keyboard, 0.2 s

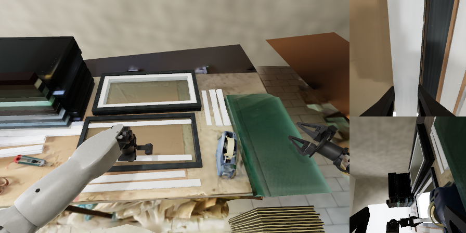R 482 587 354, -65 15 74, 10 99 -11, 86. L -197 754 314, -4 100 0, 4 0 -100, 26. Base. Head 0 54. Camera 808, 0 81 59, 100 -1 0

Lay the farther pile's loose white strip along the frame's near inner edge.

R> x1 L> d1 f3 w4 x5
